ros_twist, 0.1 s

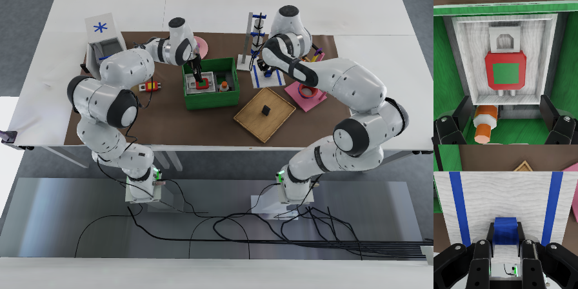R 422 -232 256, 1 0 -100, 12 -99 0, 27. L 475 101 160, 1 -23 -97, 100 10 -1, 83. Camera -310 20 1193, 36 -1 -93, 1 -100 1

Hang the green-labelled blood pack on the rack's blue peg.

right_twist: {linear: {x: 0.000, y: 0.000, z: 0.000}, angular: {x: 0.00, y: 0.00, z: 0.00}}
right_gripper: {position: 0.000}
left_twist: {linear: {x: 0.001, y: -0.009, z: -0.040}, angular: {x: 0.00, y: 0.00, z: 0.00}}
left_gripper: {position: 0.082}
